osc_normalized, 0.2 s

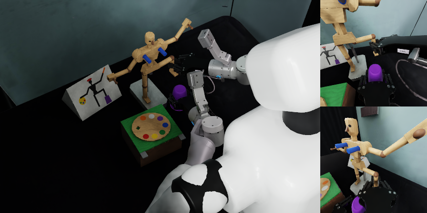R 579 -53 148, 75 61 -26, 64 -76 7, 15. L 503 -42 62, 92 -11 -38, -12 -99 -2, 53. Camera -246 435 1118, 55 -29 -79, -46 -89 1

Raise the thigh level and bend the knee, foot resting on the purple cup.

[0.000, 0.000, 0.000, 0.000, 0.000, 0.000, 1.00, -0.006, -0.003, 0.008, 0.000, 0.000, 0.000, -0.17]
